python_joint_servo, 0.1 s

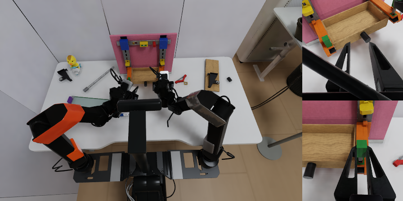R joints 48 105 -45 -44 -46 12, 379 -106 130, 97 0 -25, 0 -100 0, 12. L joints -55 94 -41 -39 29 0, 307 38 157, 86 -43 -29, -47 -88 -10, 27. Camera -147 -32 806, 49 -1 -87, -5 -100 -1
right.servo_j([0.840, 1.835, -0.786, -0.762, -0.806, 0.204])
right.gripper.move(0.012)
left.servo_j([-0.964, 1.648, -0.711, -0.679, 0.498, 0.004])
left.gripper.move(0.027)

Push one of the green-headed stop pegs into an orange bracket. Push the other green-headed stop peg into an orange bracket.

right.servo_j([0.838, 1.840, -0.779, -0.768, -0.806, 0.203])
right.gripper.move(0.000)
left.gripper.move(0.028)
